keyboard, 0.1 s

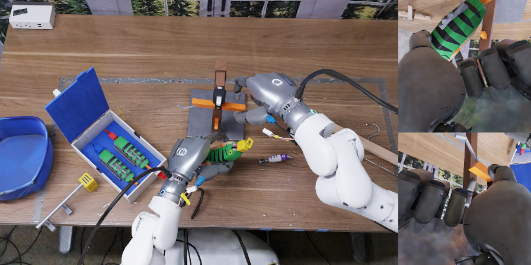R 88 870 450, -30 95 13, -6 11 -99, 28, tips -72 -142 226, -70 -178 227, -35 -148 128, -15 -150 123, 1 -156 118. L 70 1021 391, 61 75 26, -20 -17 96, 47, tips -61 142 222, -61 201 222, -27 155 120, -5 155 118, 13 161 109. Camera 1195, 0 92 40, 100 0 0

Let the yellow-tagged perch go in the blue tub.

R> d4 f2 s12 k2 q2 l1 z8 thumb -1 2 0 index -1 -2 1 L> a6 f2 s3 j3 x47
